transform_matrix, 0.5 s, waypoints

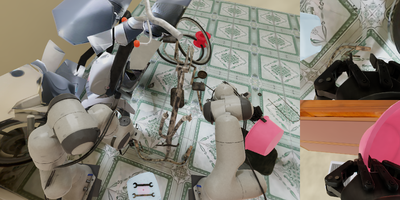R 404 -725 485, -82 -55 14, -13 -5 -99, 15. L 266 132 259, 0 0 -100, 88 48 0, 48. Camera -92 -25 1395, 54 3 -84, 9 -100 2
right matrix: -0.555 -0.133 -0.821 0.404 0.831 -0.052 -0.553 -0.725 0.031 -0.990 0.140 0.485; gripper: 0.015
left matrix: -0.477 0.879 0.001 0.266 0.879 0.477 -0.001 0.132 -0.001 0.000 -1.000 0.259; gripper: 0.048

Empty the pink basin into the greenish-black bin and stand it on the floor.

right matrix: -0.602 0.030 -0.798 0.434 0.753 0.355 -0.555 -0.689 0.266 -0.935 -0.236 0.518; gripper: 0.000
